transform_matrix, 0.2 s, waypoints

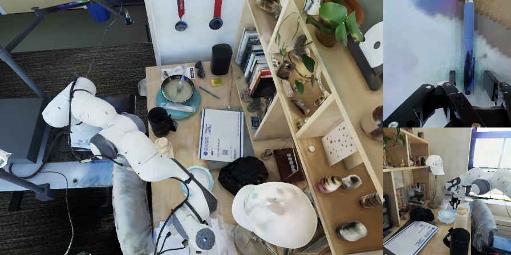R 489 -548 34, -10 14 -98, 79 61 0, 41. Camera 474 -630 1266, 4 45 -89, 100 -9 0
matrix: -0.601 0.792 -0.105 0.489 0.780 0.610 0.138 -0.548 0.173 0.001 -0.985 0.034; gripper: 0.041

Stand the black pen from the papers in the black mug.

matrix: -0.615 0.784 -0.090 0.490 0.773 0.621 0.128 -0.548 0.156 0.009 -0.988 0.030; gripper: 0.037
